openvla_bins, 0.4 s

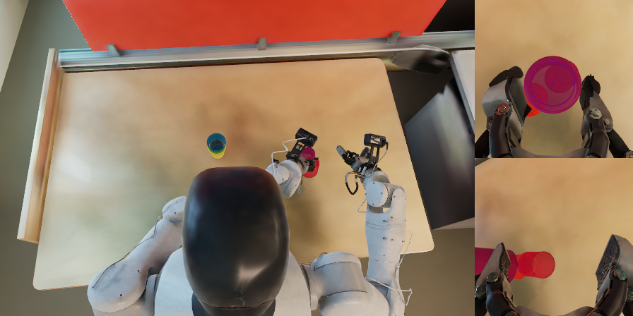R 408 -32 1228, -19 -62 76, 93 13 34, 101. L 253 -9 1240, 49 -32 81, 82 48 -30, 59. Camera 1323, 0 -36 -93

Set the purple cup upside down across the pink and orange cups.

136 129 127 116 166 117 217 129 129 131 138 119 139 103
